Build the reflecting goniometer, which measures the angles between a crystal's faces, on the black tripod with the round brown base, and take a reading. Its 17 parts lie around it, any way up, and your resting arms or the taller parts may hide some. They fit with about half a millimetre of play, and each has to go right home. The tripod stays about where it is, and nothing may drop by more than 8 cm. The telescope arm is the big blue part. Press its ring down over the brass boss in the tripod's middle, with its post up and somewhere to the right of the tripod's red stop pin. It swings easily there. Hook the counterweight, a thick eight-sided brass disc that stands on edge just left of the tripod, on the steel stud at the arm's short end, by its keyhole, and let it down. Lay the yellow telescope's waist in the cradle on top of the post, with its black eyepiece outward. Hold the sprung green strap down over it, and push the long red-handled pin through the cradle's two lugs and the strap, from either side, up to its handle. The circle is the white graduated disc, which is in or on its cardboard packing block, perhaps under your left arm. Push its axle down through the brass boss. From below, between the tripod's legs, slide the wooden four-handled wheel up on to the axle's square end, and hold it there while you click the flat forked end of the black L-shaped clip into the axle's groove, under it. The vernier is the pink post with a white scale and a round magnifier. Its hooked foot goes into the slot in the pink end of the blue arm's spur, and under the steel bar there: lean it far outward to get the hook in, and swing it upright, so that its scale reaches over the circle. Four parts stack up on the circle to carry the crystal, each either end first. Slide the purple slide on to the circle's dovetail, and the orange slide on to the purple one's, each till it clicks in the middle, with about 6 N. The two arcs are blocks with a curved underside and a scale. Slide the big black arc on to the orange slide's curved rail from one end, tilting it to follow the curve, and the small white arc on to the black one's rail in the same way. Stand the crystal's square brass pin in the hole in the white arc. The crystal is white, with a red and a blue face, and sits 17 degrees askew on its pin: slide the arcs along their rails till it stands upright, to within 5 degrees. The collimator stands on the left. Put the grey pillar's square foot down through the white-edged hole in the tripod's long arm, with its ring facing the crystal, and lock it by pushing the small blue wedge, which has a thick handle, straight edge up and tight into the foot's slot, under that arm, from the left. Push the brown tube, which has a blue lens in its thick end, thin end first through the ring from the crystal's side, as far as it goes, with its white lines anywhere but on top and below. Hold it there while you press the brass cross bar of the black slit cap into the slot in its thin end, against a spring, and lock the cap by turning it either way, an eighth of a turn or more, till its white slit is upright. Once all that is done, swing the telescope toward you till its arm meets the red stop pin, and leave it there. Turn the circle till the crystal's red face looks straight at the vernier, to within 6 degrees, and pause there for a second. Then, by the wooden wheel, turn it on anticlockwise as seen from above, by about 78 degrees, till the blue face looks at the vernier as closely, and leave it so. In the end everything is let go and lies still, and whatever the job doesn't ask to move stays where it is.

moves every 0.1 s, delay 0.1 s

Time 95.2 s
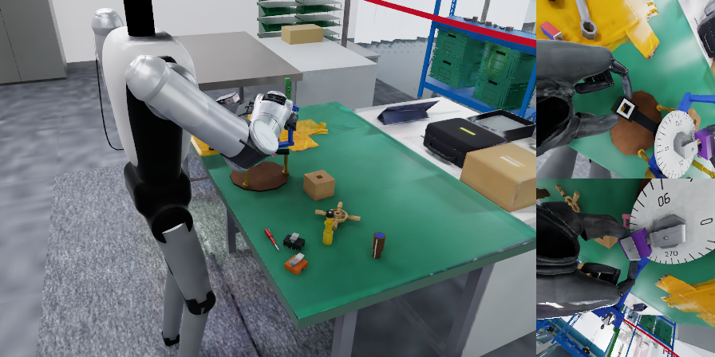C530 R509651578501600504542496591035e492614488 L480664611549534420415500448030e381636609

hold
hold
hold
R499499502
R499498503501499500490
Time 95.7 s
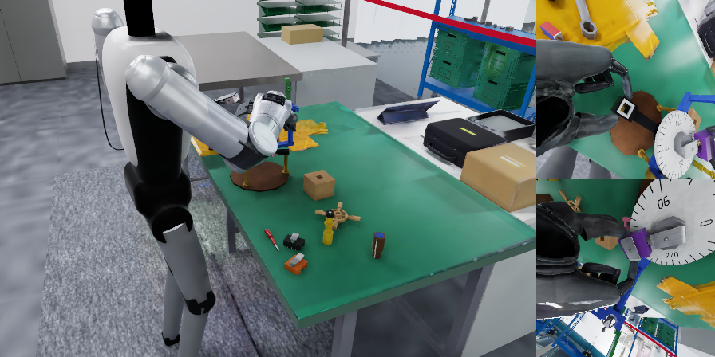C530 R508651577500600504543497590035e491615488 L480664611549534420415500448030e381636609

R498498503
R498500502
R498500501
hold
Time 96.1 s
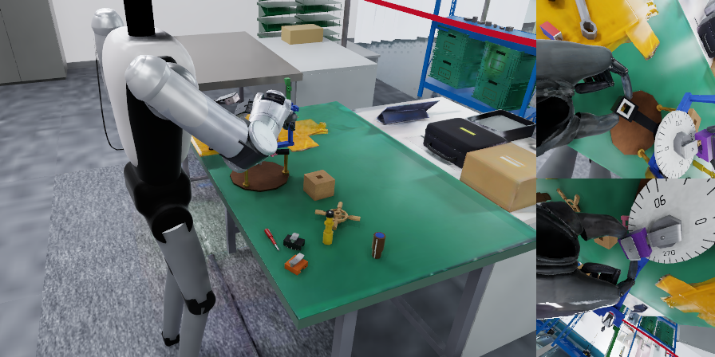C530 R508650578500600504543496590035e491615488 L480664611549534420415500448030e381636609

R499500501
R499500502
R499500502
R498500501
hold
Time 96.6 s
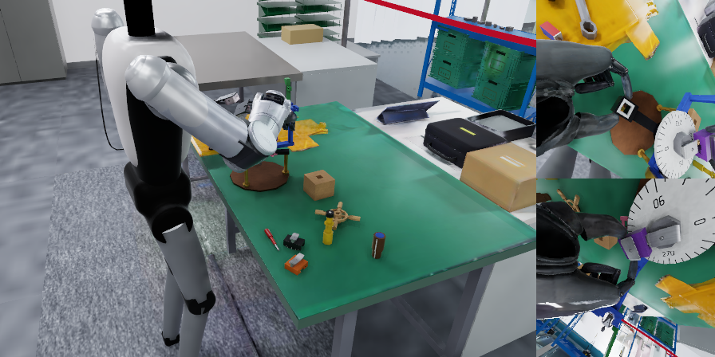C530 R508651578500600504543496590035e491615489 L480664611549534420415500448030e381636609

R498499500
hold
R499499501
R499499502
R499499502
R499499502
R499499501
R498499501
R498499500
R498499501500500499490
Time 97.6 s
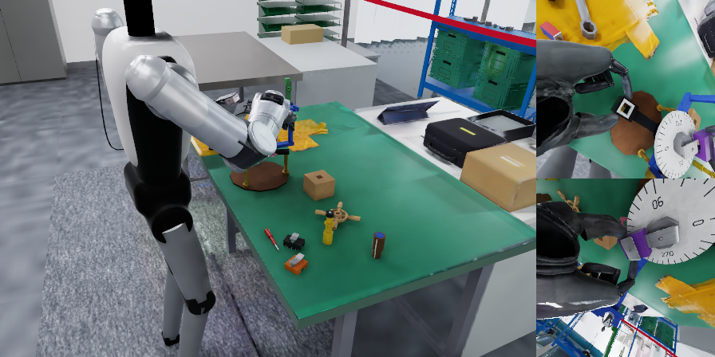C530 R507651578501600504543496590035e491615489 L480664611549534420415500448030e381636609

R498499502
R497499502
R497499502
R498499502
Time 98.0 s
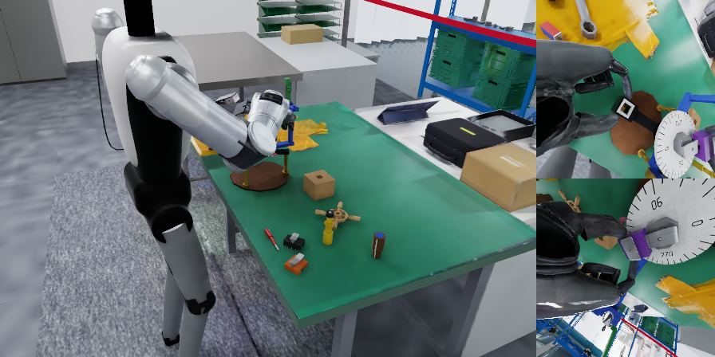C530 R507651579501600504543496590035e491615489 L480664611549534420415500448030e381636609

R498499501
R498499501
R498499501
R499499501
R499499501
R499499501
R499499501
R499499501
R499499501
R499499501
R499499501
hold
R497499501
R496498502
R494498502
R492499503
R491499504
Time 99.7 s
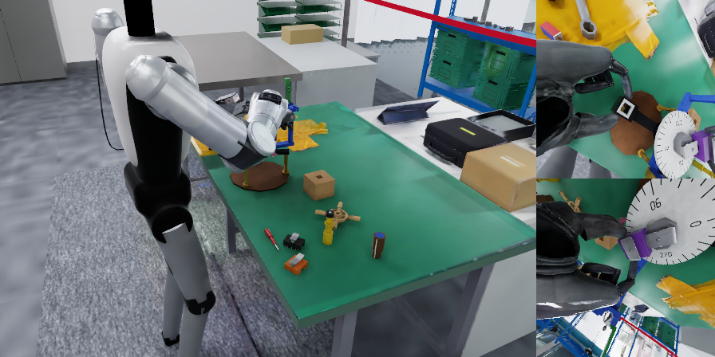C530 R506651579502600504544496590035e490615489 L480664611549534420415500448030e381636609

R491499505
R495500503
R494500502
R494500502
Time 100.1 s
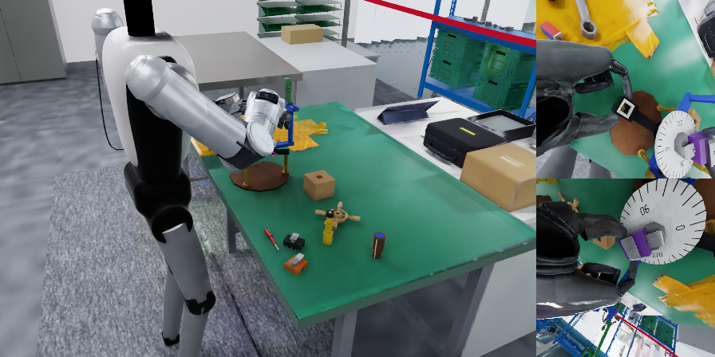C530 R503650580502600504543496590035e489616490 L480664611549534420415500448030e381636609

R492501503
R490501505
R488501505501499502490
R487501505501498502490
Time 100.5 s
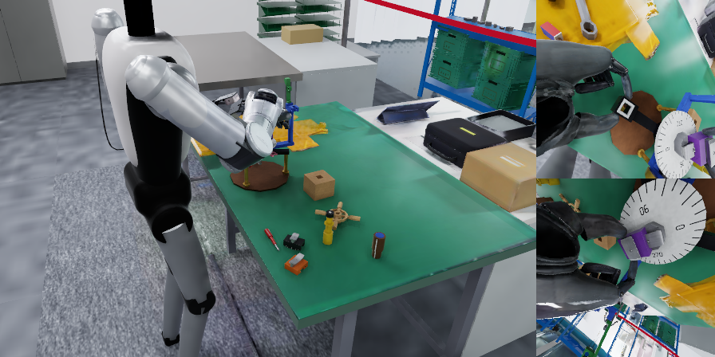C530 R503650580503600503544496589035e488616491 L480664612549534420415500448030e381636609

R486501505501498503490
R485500506501498503490
R485500506501498502490
R493500502
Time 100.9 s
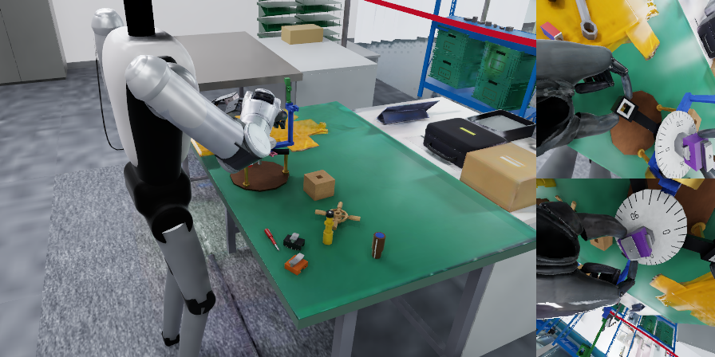C530 R499650582500600505543496590035e487617491 L480664612549534420415500448030e381636609

R496500501
R497500501
R498500501
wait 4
R499500500500500501514
R499500500500500501512
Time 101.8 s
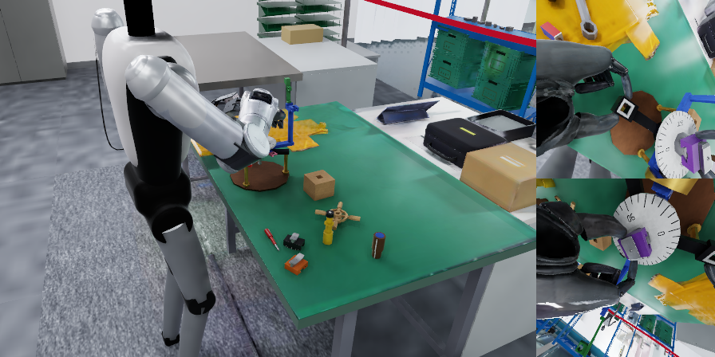C530 R498650583501600505543495590035e487617492 L480664612549534420415500448030e381636609

R500500500500500500512
R502502499
R504503497
R504503497
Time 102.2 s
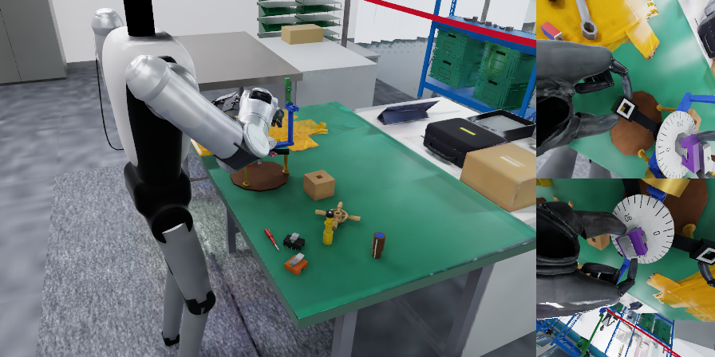C530 R497649584500600506542494591040e487617492 L480664612549534420415500448030e381636609

R504503497
R504504496
R504504496
R504504496
R504504496
R504504496
R503503497
R502502499
R502501499
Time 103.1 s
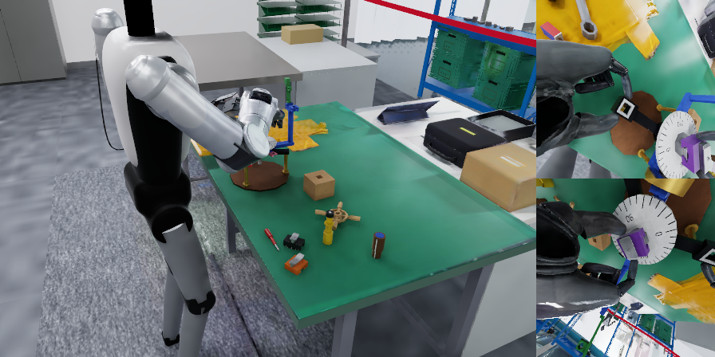C530 R498650583500600505542495590040e487618492 L480664612549534420415500448030e381636609

hold
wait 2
R501489499500500500523
R500477499500500500523
R503471490502505500513
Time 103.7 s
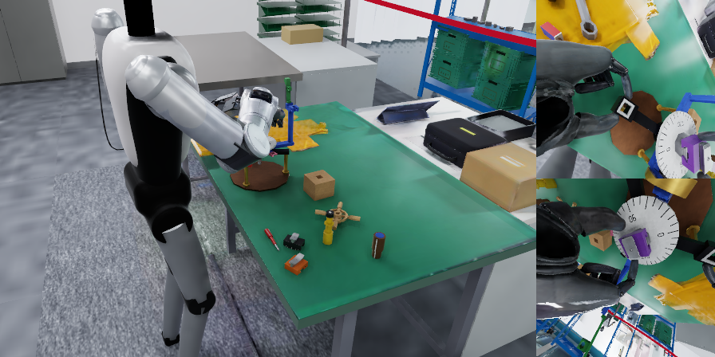C530 R498648582500600504543496590054e487618491 L480664612549534420415500448030e381636609

R504473480504509501500
R505492470504512502500
R506507466504514502500e470530473
R504513471503511502500e467527479
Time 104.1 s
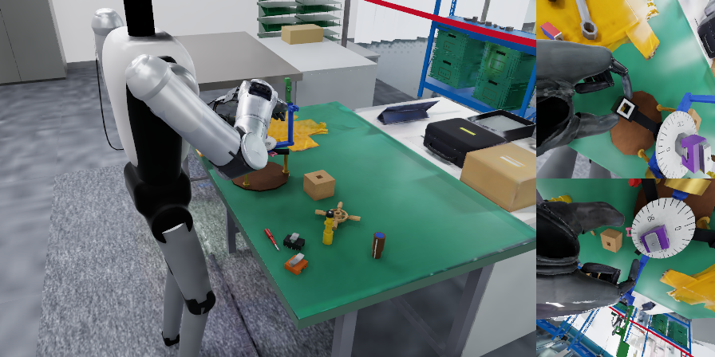C530 R501640573501600509555492583059e484622485 L480664612549534420415500448030e381636609

R501513472504511503500
R503511469505513502500
R505512471503512502500
R504512472503512502500e467515483
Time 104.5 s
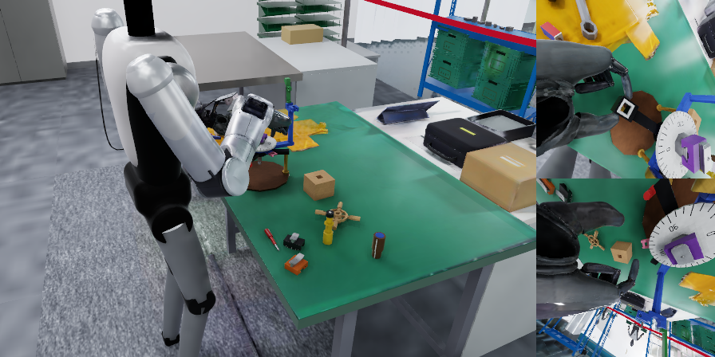C530 R502645562501599515568489572059e473631475 L480664612549534420415500448030e381636609

R505512469504513502500e460516483
R500512473504511503500
R502511473504512502500
R505512468504514502500
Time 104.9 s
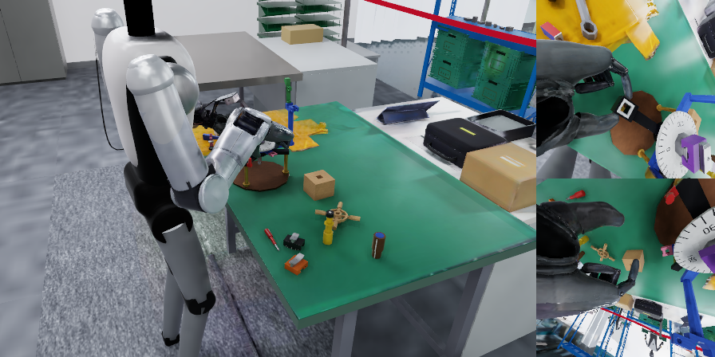C530 R504649551502598520580486559059e460635469 L480664612549534420415500448030e381636609

R504512471503511502500e466506489
R505512471503511501500e462505494
R503511470506514503500
R502511473504512502500
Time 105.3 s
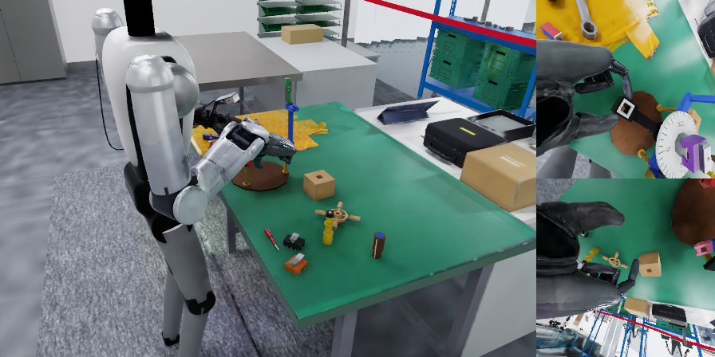C530 R508653537505597526590485540059e447637463 L480664612549534420415500448030e381636609

R503511473503511502500
R506511468504513502500e467499498
R504511471503512502500e468499503
R502511474504513502500
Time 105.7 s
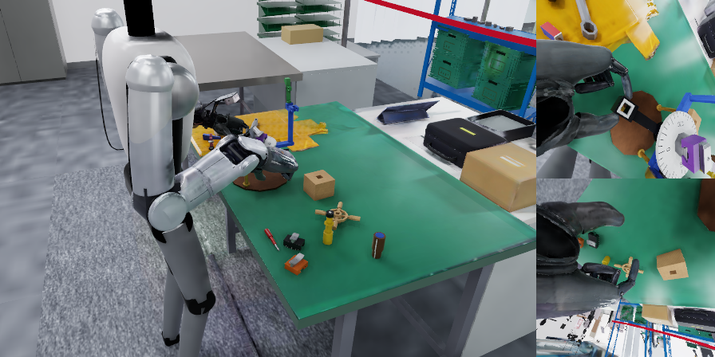C530 R509657526507596528595485527059e438637459 L480664612549534420415500448030e381636609

R505511470505514502500
R503511472504511502500
R503512472503511502500e479496503
R505512469504513502500e479496506
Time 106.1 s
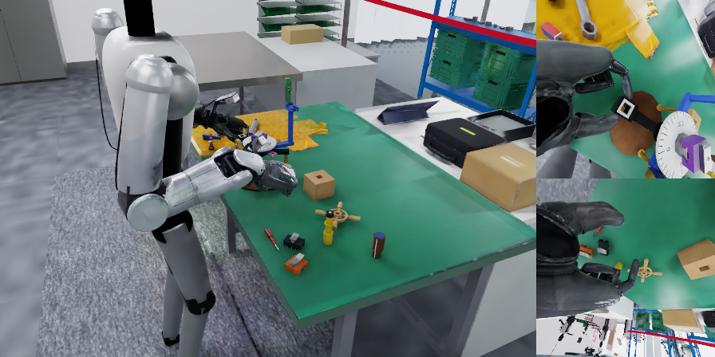C530 R512661514512594533599485507059e428636459 L480664612549534420415500448030e381636609

R504511473504513502500
R504511473504512502500
R504512470505513502500
R504512472503512502500
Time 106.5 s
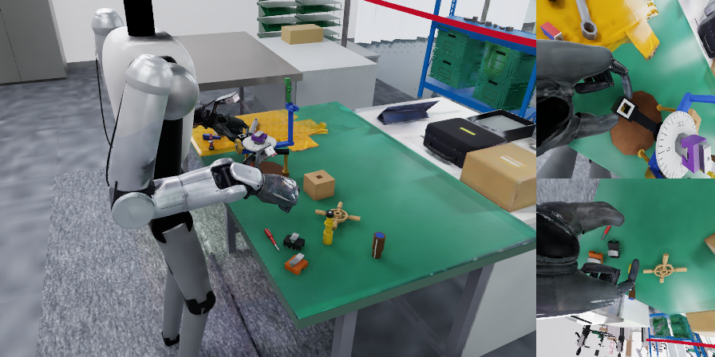C530 R514665504516592536599487490059e423635460 L480664612549534420415500448030e381636609

R504512473503512502500
R505512469504514501500
R504511473504512501500
R504511473504511502500
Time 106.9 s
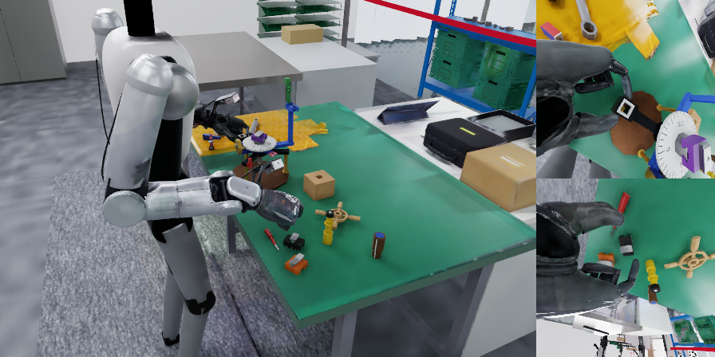C530 R516669492521591537596489472059e420634461 L480664612549534420415500448030e381636609

R505511469504513502500e499499496
R504510472503512501500e500499495
R504511472503512501500
R505511471504512502500
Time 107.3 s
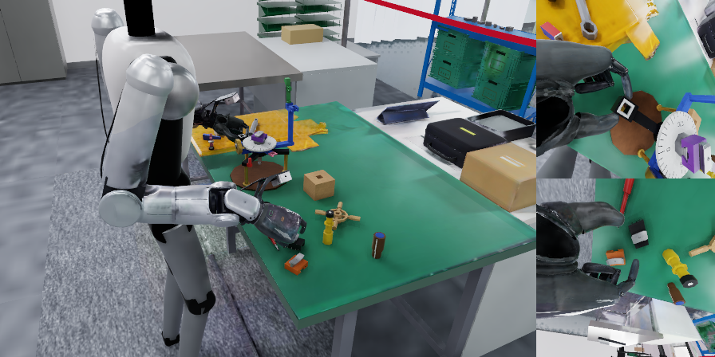C530 R518673479526589538589493454059e419633460 L480664612549534420415500448030e381636609

R505510474504511502500
R503506485502507501500
R502505488501506501500
R503505487502506500500
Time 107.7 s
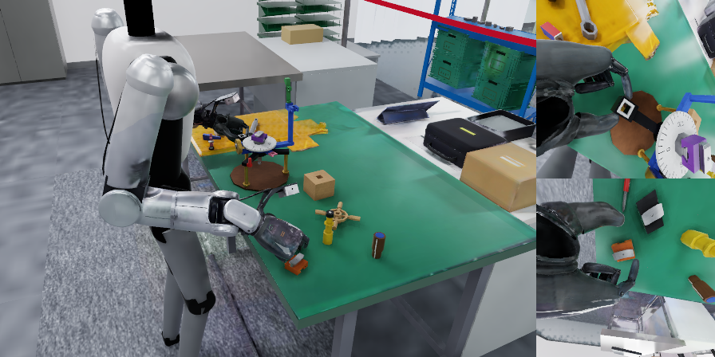C530 R519676472529588538583497445059e420634460 L480664612549534420415500448030e381636609

R503505487502506500500e503500495
R502504490502505501500e502500495
R501504491501503501500
R501503492501503500500
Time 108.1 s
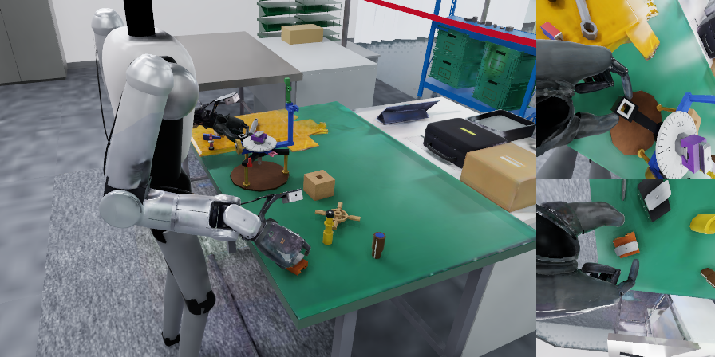C530 R520678467531587538579499439059e421634460 L480664612549534420415500448030e381636609

R502502494
R501502495501502500500
R501502495501503500500
R501502495
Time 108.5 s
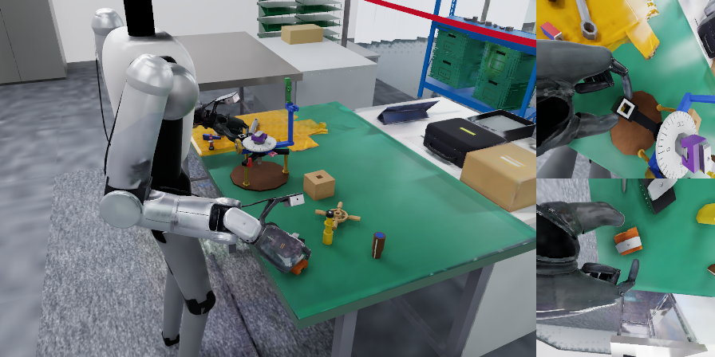C530 R521679465532587538577499437059e421634459 L480664612549534420415500448030e381636609

R501502496501502501500
R501501497
hold
hold
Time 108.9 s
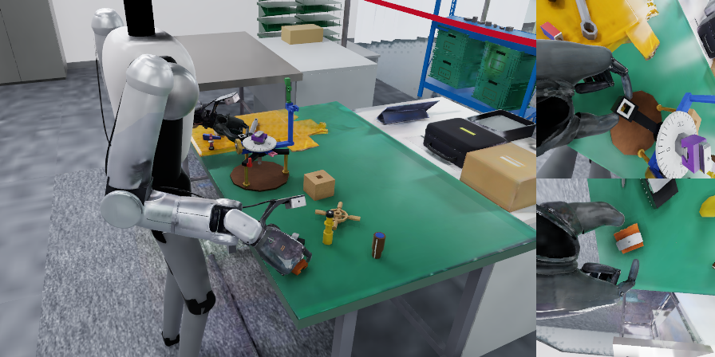C530 R521679464532587538576500435059e422634460 L480664612549534420415500448030e381636609

hold
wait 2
R502506503500500500492
R504512506500500500492
R503509506
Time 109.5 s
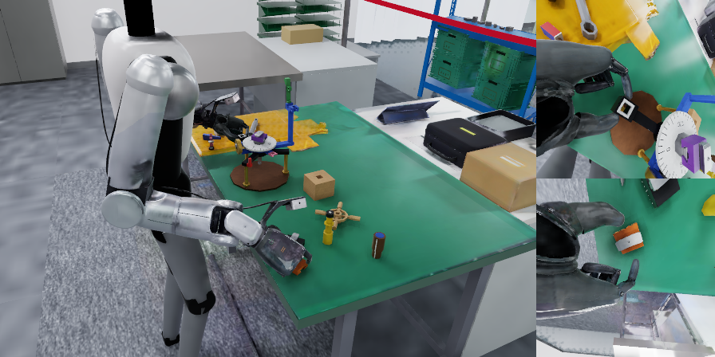C530 R522681464532587538576500435058e423634460 L480664612549534420415500448030e381636609

R503507506
R503507505
R503507506
R502506505
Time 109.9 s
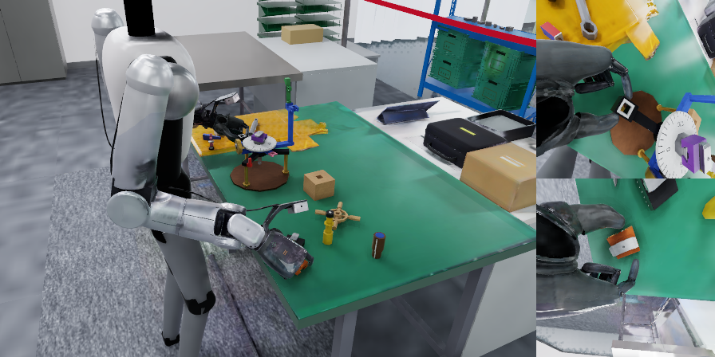C530 R523684466532587538576501435056e425635461 L480664612549534420415500448030e381636609

R501504504
R501504504e502500496
R502504504e503500495
R501504502
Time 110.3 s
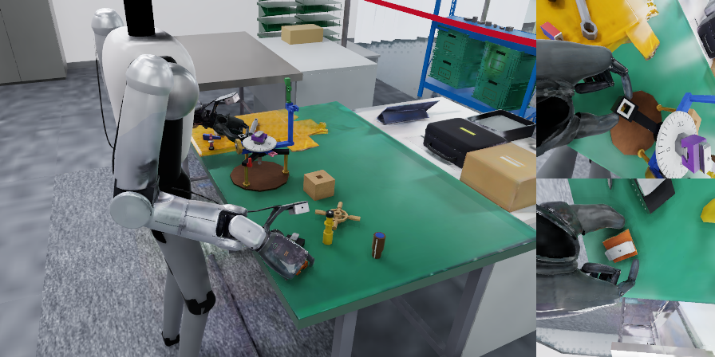C530 R524686467532587538576501435056e426635461 L480664612549534420415500448030e381636609

R501504502
R501502502
hold
hold
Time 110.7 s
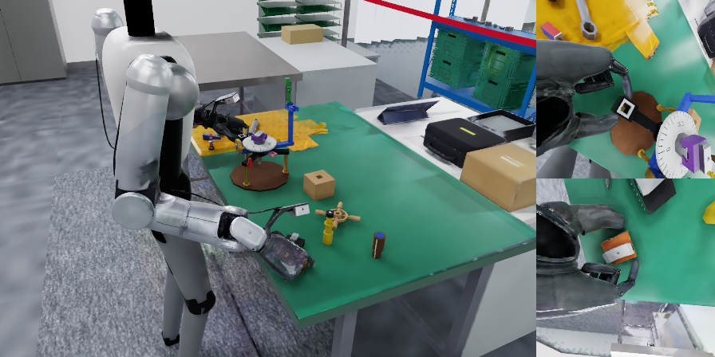C530 R524687467532587538576501435056e427636461 L480664612549534420415500448030e381636609

hold
R500499501500500500460
R500499501500500500460
R500500500500500500465
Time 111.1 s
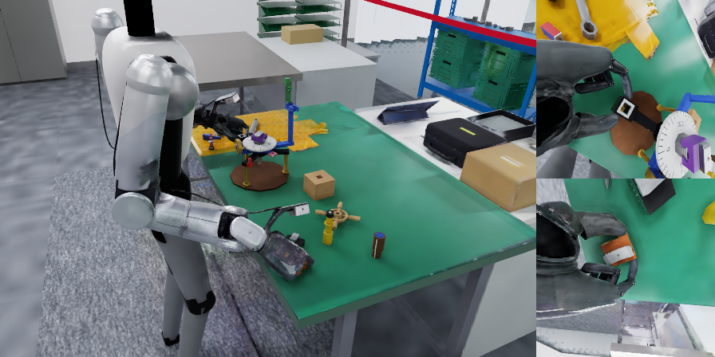C530 R524687467532587538576501435039e427636461 L480664612549534420415500447030e381636609

R500500501500500500465
R500500501500500500465
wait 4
R500486501500499500490
R499473503
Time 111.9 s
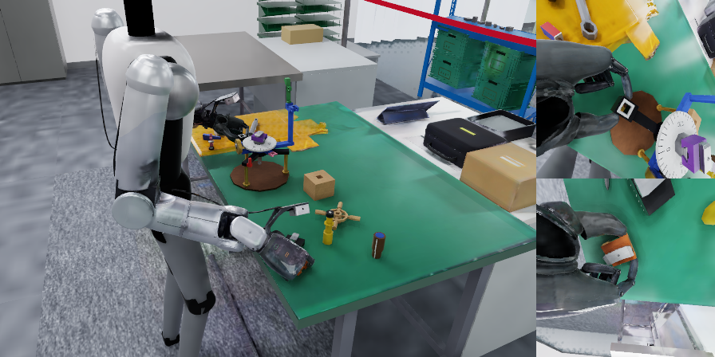C530 R524686468532587538576501435040e426635461 L480664612549534420415500447030e381636609

R494466517500491499490
R488468532500484499490
R486469537500481499490
R486470537500480499490
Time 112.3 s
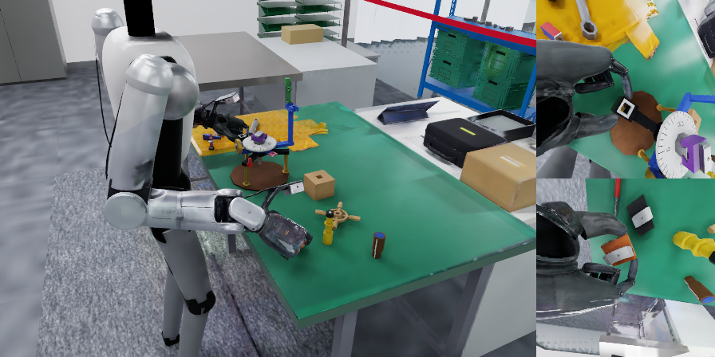C530 R521674477526586543585501447040e423634458 L480664612549534420415500447030e381636609

R486470537499480499490
R486470538499481500490e500500501
R486470539500481500490e504502506
R488468540501481499490
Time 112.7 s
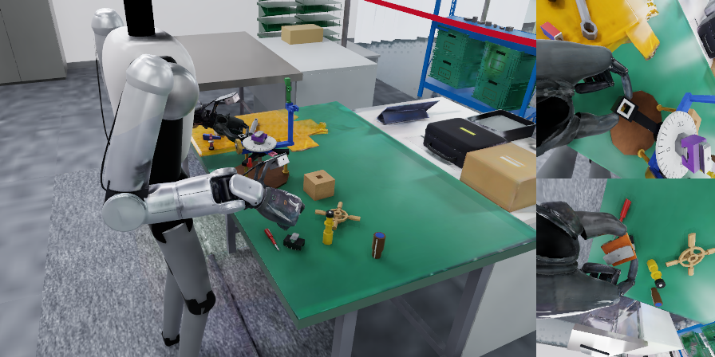C530 R514661495511587548597501476040e423634456 L480664612549534420415500447030e381636609

R488469539501480499490
R488468539500480498490
R489473535500483498490e514506519
R491478532500484499490e513506526
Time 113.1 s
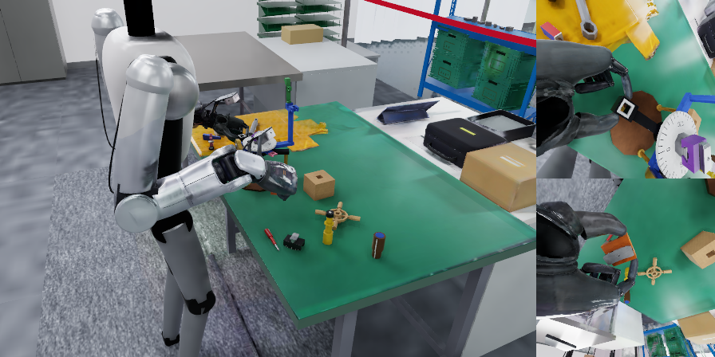C530 R510651509499587549600500501040e428635457 L480664612549534420415500447030e381636609

R493482526501488500490
R493485528501487499490
R490488531501485499490
R492492525501488499490e512502515
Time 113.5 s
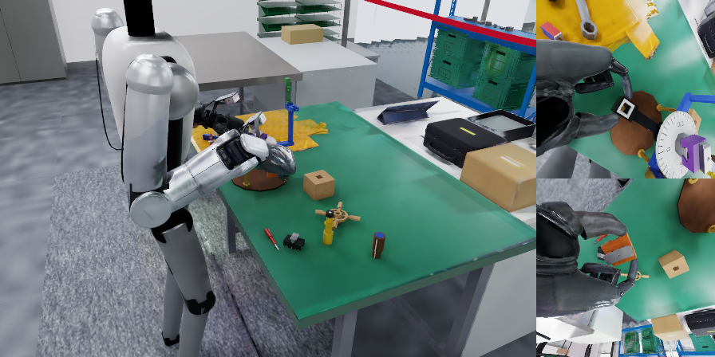C530 R506644520490587549598500521040e433637464 L480664612549534420415500447030e381636609

R492496525500488499490e513502514
R490497532500485500490
R492498525500487500490
R493500524500487500490
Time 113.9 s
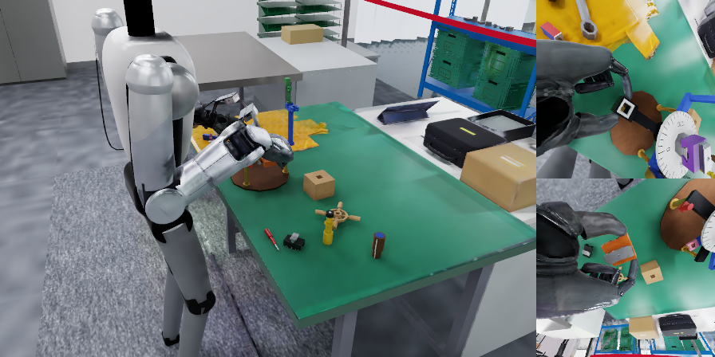C530 R502643532481587546592499539040e439638469 L480664612549534420415500447030e381636609

R490503530500485500490
R492502525500488499490
R492502524500488499490
R490504529500485500490
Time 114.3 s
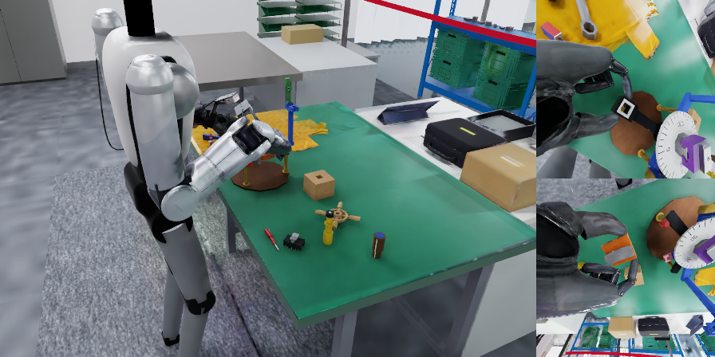C530 R498644542474587542584499555040e446638471 L480664612549534420415500447030e381636609

R492503524500487500490
R493502524500487499490e525496503
R491503529500485499490e531494505
R493503524499488499490
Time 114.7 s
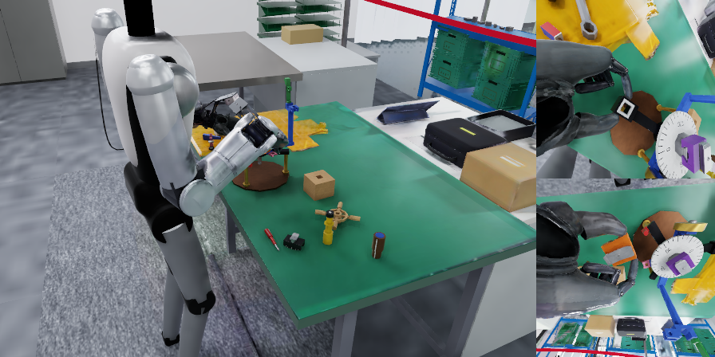C530 R494645553466587536571498570040e455636473 L480664612549534420415500447030e381636609

R493503523499488500490
R492503525500487500490
R493501525500488500490
R496500514500493500490
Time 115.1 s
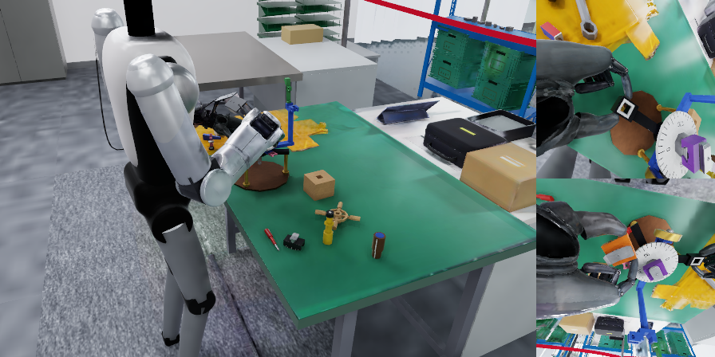C530 R491646563460587529557499582040e464634478 L480664612549534420415500447030e381636609

R497500511500495499490e514494504
R496502512500494500490e514494504
R497502511500494500490
R498501510500495500490
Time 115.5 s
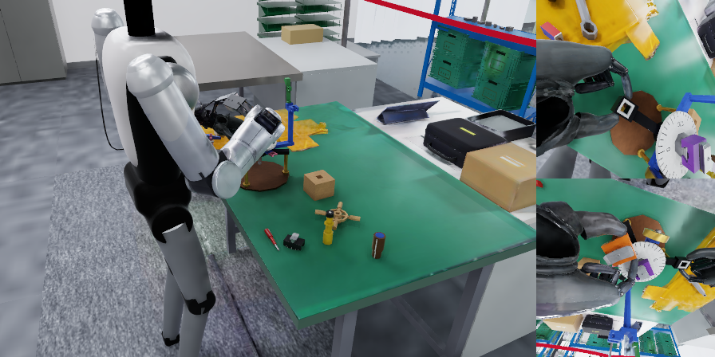C530 R489647568458587525550499587040e469631480 L480664612549534420415500447030e381636609

R497500508500496500490
R498500507500497500490
R498500506500497500490
R498500505
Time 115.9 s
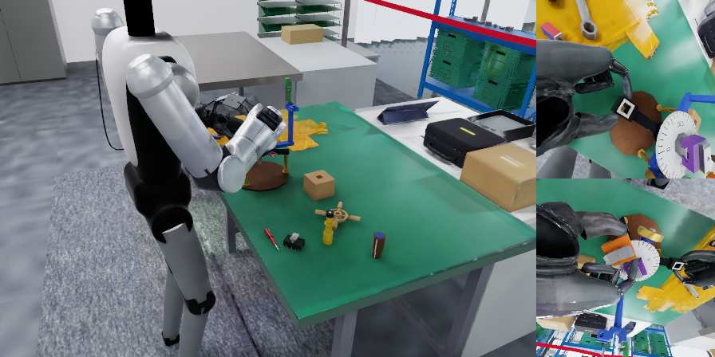C530 R488647572456587523545499589040e472630483 L480664612549534420415500447030e381636609

R498500505501498500490
R498500505501497500490
R499500504
R500500502
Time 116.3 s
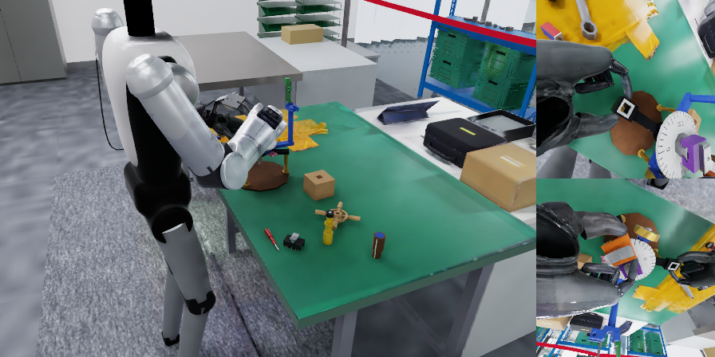C530 R488647573456587522542498591040e473629484 L480664612549534420415500447030e381636609

hold
hold
hold
R501499502
R501499504502501501490
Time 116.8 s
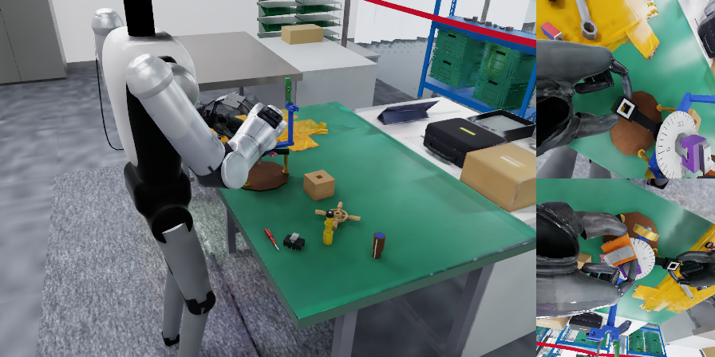C530 R488647574456587522542498591040e473629485 L480664612549534420415500447030e381636609

R502498505503502501490
R501500502
hold
hold
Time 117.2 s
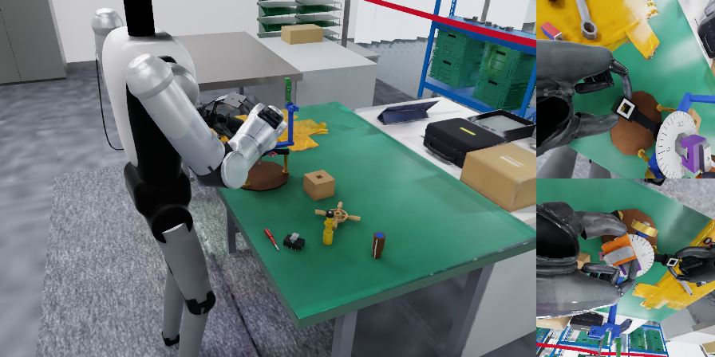C530 R489647575456586525544496590040e473629485 L480664612549534420415500447030e381636609

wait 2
R500500501501499500490
R501500502
R501500502
hold
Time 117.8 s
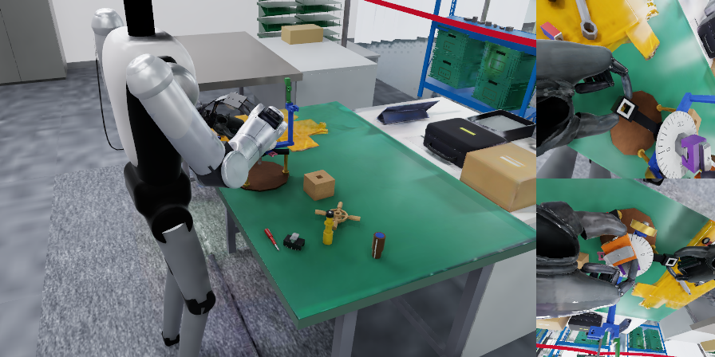C530 R489647576455586525543496590040e474628485 L480664612549534420415500447030e381636609

R500500502
hold
R501500501
hold
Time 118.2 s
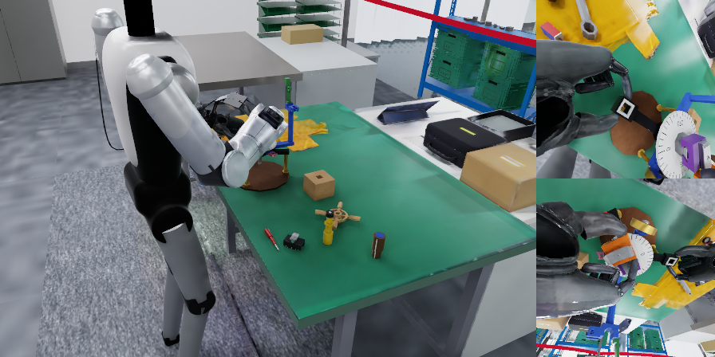C530 R489647576455586525543496590040e474628486 L480664612549534420415500447030e381636609

R501499500
R501499501
R500499501499500500490
R500499501
R501499502
